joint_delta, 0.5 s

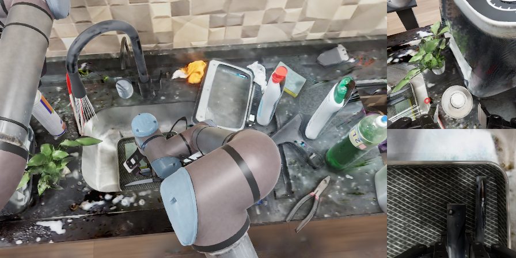R joints 116 -39 95 -140 -87 -66, 501 97 -151, -10 1 -99, -99 -4 10, 26. L joints 84 -56 54 -66 -85 13, 638 401 255, -36 12 -93, 33 94 0, 59. Camera 96 -10 1003, 43 -4 -90, -9 -100 0

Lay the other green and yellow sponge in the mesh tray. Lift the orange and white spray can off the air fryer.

R496437500563500496512 L500500500500500500523
